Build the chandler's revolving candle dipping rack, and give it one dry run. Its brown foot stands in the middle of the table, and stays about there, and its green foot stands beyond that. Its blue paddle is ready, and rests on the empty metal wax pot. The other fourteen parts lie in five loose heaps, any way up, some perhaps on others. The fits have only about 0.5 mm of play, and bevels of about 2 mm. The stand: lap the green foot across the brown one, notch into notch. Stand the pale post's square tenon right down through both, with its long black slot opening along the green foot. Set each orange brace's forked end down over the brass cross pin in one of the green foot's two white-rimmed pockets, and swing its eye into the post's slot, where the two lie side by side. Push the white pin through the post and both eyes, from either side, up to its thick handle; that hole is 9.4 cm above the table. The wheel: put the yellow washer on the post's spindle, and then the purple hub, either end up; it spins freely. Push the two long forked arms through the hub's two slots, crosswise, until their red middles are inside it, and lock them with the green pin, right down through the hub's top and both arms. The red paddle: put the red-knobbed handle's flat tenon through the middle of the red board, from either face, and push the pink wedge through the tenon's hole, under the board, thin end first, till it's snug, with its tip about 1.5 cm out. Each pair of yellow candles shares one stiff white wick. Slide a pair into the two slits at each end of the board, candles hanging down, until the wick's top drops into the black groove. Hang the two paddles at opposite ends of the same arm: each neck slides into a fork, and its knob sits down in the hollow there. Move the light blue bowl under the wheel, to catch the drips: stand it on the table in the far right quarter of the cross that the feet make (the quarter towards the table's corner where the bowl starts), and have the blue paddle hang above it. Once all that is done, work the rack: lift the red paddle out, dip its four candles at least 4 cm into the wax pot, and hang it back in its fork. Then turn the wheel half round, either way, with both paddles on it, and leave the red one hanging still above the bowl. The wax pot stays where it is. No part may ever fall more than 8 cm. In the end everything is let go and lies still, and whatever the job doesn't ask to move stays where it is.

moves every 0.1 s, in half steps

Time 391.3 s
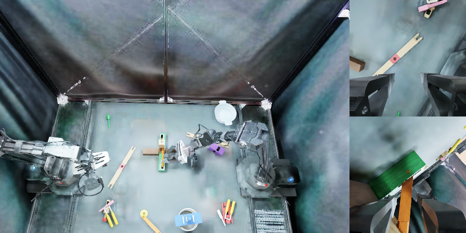C565 R491798327414541468500562579023 L425765309514599500592487536039

R498496502
R498496504
R496496502
R496494504
R496496502
R498496502
R498496502
R498496504
R498496502
R498496504
R498496504
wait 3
R507492507 L516510484496496500500
R517480512 L530518467492494497500
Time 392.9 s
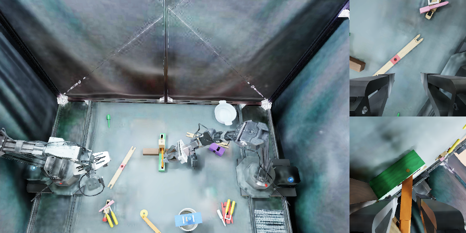C565 R491796328414540468499562579021 L426766308515599499591486538039

R526474519 L546528451490492497500
R532474516502498500500 L551530443489492495500
R537478514 L553532442489490495500
R538482504506490497500 L555530440487490494500
R539482496512484497500 L557528440487490494500
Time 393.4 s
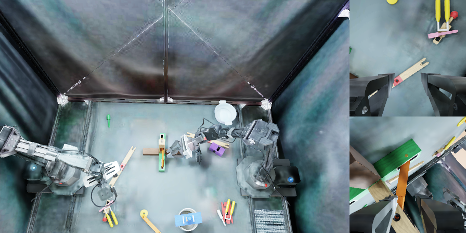C565 R496790331415540466496559581021 L437773297518598492588488546039

R539486490514480498500 L559528440487490492500
R529494491510486497500 L541516456491494495500
R529494491510486497500 L539518456492492495500
R534494486514482498500 L546520451491490495500
R538490484518478498500 L555526440489490493500
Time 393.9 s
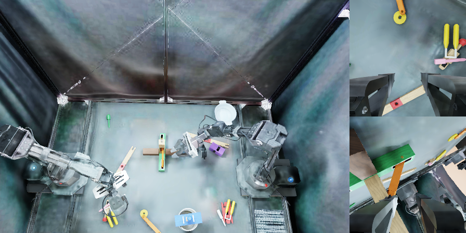C565 R502786330420544460484550585021 L447779287521597487584489554039

R529496489512484497500 L539516456491494495500
R529498489512484497500 L541514456491494495500
R534496486515482496500 L546520451489490495500
R538490488519478496500 L553524440487490492500
R527494491512484497500 L539514456491494493500
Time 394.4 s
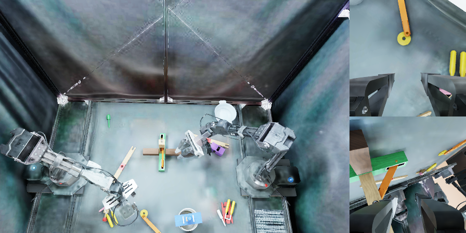C565 R508783328426550454472540588021 L456785277525595482580491560039

R527494491512484497500 L539514456491494495500
R529494489516482498500 L548516451491490493500
R533488490520478500500 L555522440489490493500
R523492494514484500500 L539514454491494493500
R525492495514484500500 L539512456491494493500
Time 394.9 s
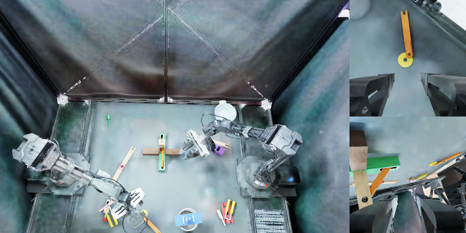C565 R514781325433555450461530587021 L465791268529593478575492565039

R527492493516482500500 L548516451489490493500
R531486493520478500500 L555520440487490492500
R521492496514484500500 L539508454491494493500
R523490496516482500500 L539510456491494493500
R529488493520478500500 L546518451489490493500
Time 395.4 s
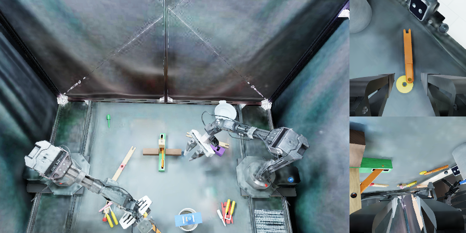C565 R520778323441561448448521583021 L474797258533591474570495571039

R529486495522478500500 L546520451489492493500
R535484494526474501500 L535520460491494493500
R541480491528468499500 L528522469494496495500
R546476487532464500500 L518508480496498496500
R548478485532462500500 L510496487
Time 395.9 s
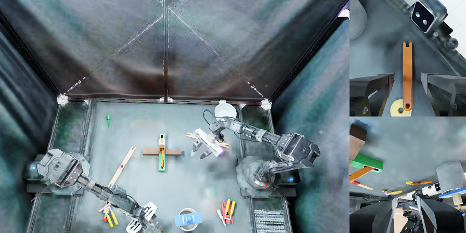C565 R529773321452572449431506573021 L480804253535590473567497574039

R548478485532460500500 L505486491
R548478485532460500500 L505484491
R548478485532460500500 L505484491
R546478487532460500500 L503484490
R546478485532460500500 L503488494
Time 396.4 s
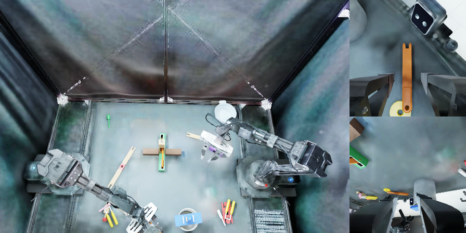C565 R541767317467583455413492549021 L480804252535589472567497574039

R546478487532462500500 L502488496
R544478487532462500500 L504488496
R544476489532460500500 L504488498
R544478487532460500500 L502490500
R544476489532460500500 L502492500
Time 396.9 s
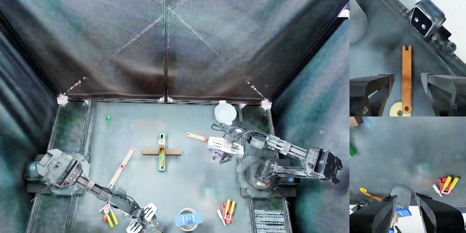C565 R552760314478592468403483520021 L480803252536589472567496574039

R544478489532460500500
R541478491532460500500
R541476493532460500500
R539478492530462499500
R525486495522474498500
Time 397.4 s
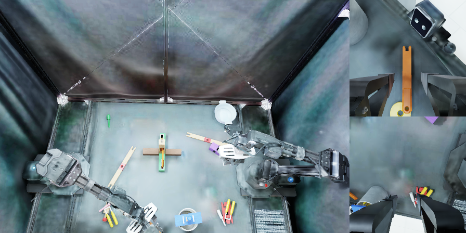C565 R562755311484597484402482489021 L480803252536589472567496574039

R519490496518478498500
R514490498518480498500
R512490499518480498500
R510492499514482498500
R504496500510488497500
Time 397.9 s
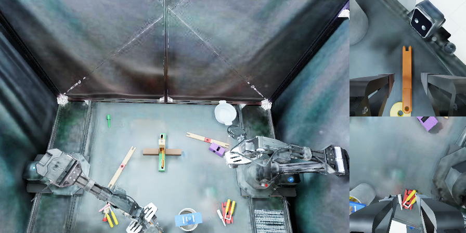C565 R568752309486599493405484474021 L480802252536589472567496574039

R502496500508490499500
R502494502510490499500
R502494500510488499500
R502494498512486497500
R500496500510490497500
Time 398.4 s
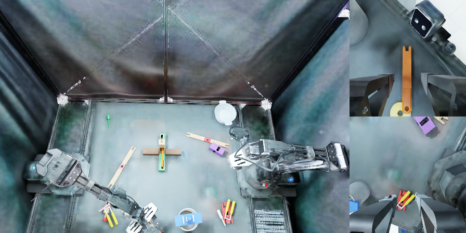C565 R570750309486599498407486466021 L480802252536589472567496574039

R494498503506494499500
R489502505
R487504505
R487502505
R487504505
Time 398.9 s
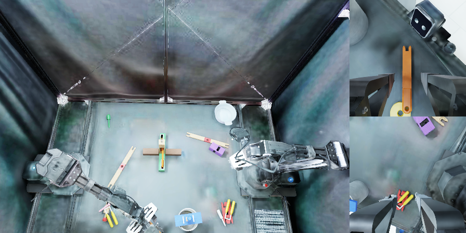C565 R570750309486599499407487465021 L480802252536589472567496574039

R492504503
R494502503
R496500500
hold
hold
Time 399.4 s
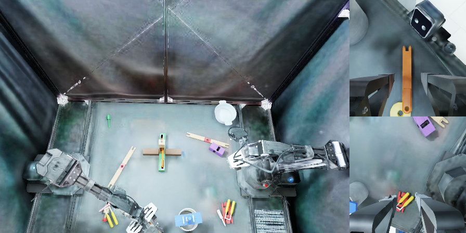C565 R569750309486599500407487464021 L481802252536589471567496574039

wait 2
L500504498
L502512500
L502514498
L500522498
L500528498
L500528500
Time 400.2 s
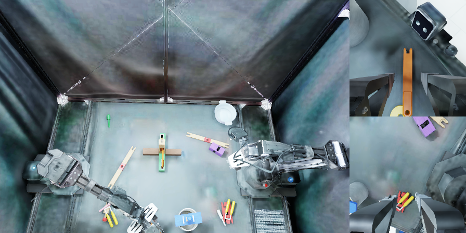C565 R569750309486599500407487464021 L482803251538588471567496574039

L498532498
L500532500
L498530498
L500528498
L500526500
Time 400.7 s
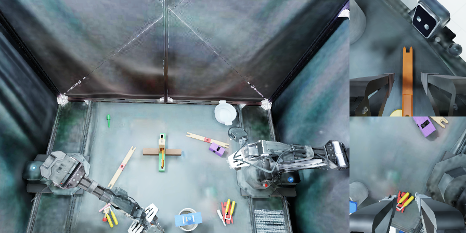C565 R569750309486599500407487464021 L482807251537588471567496574039

L500522498
L500516498
L498514500
L496514500
L498514500
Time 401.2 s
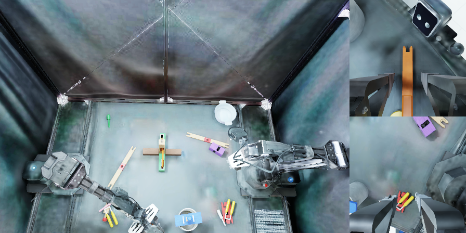C565 R569750309486599500407487464021 L482808251537588471567496574039

L500510500
L500508500
hold
hold
hold
